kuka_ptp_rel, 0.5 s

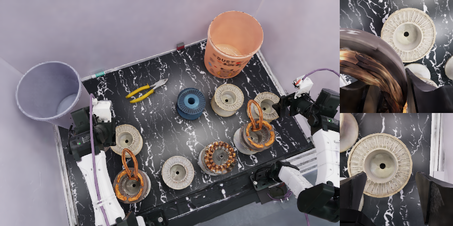R joints -37 63 48 -31 -30 -28, 277 -423 170, 79 4 -61, 7 -100 3, 74. L joints 2 99 104 -73 10 20, 359 303 225, 39 -16 -90, -35 -94 2, 34. Camera 122 145 1045, 29 -11 -95, -33 -94 0

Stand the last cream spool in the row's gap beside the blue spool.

R: PTP_REL {A1 0.01, A2 3.11, A3 -1.39, A4 5.43, A5 0.88, A6 1.10}
R: GRIP(74.7)
L: GRIP(0.0)
